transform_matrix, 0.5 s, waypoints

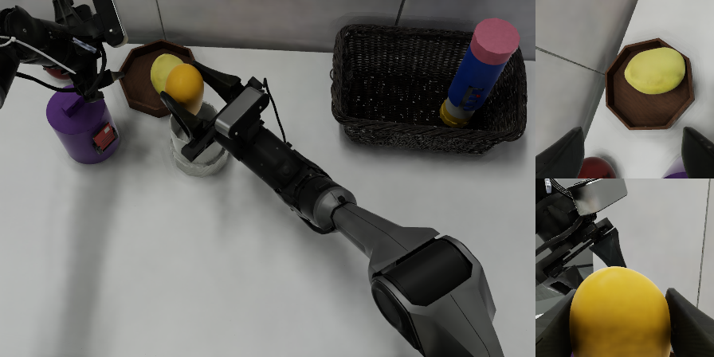R 482 132 205, 56 80 20, 82 -58 2, 57. L 545 253 176, 51 -29 -81, -84 -38 -39, 63. Camera 16 -16 951, 41 3 -91, 7 -100 0
right matrix: -0.136 0.815 0.563 0.482 -0.152 -0.578 0.801 0.132 0.979 0.023 0.203 0.205; gripper: 0.057
left matrix: 0.193 -0.840 0.507 0.545 -0.880 -0.376 -0.289 0.253 0.433 -0.390 -0.812 0.176; gripper: 0.063

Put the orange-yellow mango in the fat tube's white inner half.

right matrix: -0.137 0.812 0.567 0.485 -0.156 -0.583 0.798 0.131 0.978 0.021 0.206 0.165; gripper: 0.047
left matrix: 0.451 -0.718 0.531 0.494 -0.633 -0.676 -0.377 0.302 0.630 -0.166 -0.759 0.165; gripper: 0.032
